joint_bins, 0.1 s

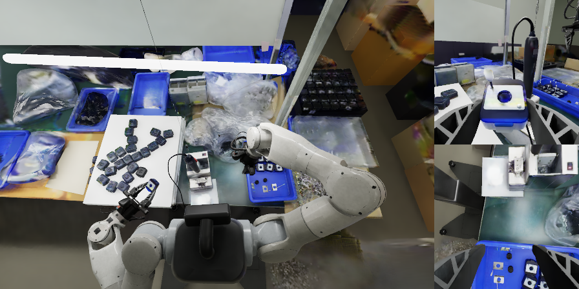R joints 74 -52 -68 -121 71 24 55, 301 -155 316, -6 20 -98, 100 8 -5, 55. L joints 147 -73 -140 -127 -45 2 -66, 243 269 269, 73 -68 -9, -67 -74 6, 44. Camera -21 -28 1197, 45 -1 -89, -5 -100 -1

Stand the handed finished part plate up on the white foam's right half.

128 128 128 128 128 128 128 169 110 134 143 135 139 144 145 93
